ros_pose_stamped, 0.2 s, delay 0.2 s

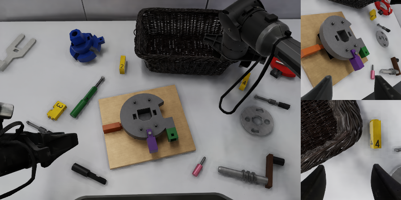R 428 -203 135, 29 -20 -94, -46 -89 5, 45. L 195 164 194, 49 -72 -49, -34 -67 66, 39. Camera -9 9 698, 50 -1 -87, -1 -100 1
right_pose: {position: {x: 0.4283, y: -0.2029, z: 0.1348}, orientation: {x: 0.957, y: -0.229, z: 0.165, w: 0.067}}
right_gripper: {position: 0.0450}
left_pose: {position: {x: 0.1951, y: 0.1637, z: 0.1937}, orientation: {x: 0.861, y: -0.053, z: 0.310, w: 0.401}}
left_gripper: {position: 0.0388}

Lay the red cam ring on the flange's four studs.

right_pose: {position: {x: 0.4477, y: -0.2528, z: 0.1428}, orientation: {x: 0.932, y: -0.295, z: 0.194, w: 0.084}}
right_gripper: {position: 0.0463}
left_pose: {position: {x: 0.1949, y: 0.1634, z: 0.1938}, orientation: {x: 0.860, y: -0.053, z: 0.310, w: 0.401}}
left_gripper: {position: 0.0400}
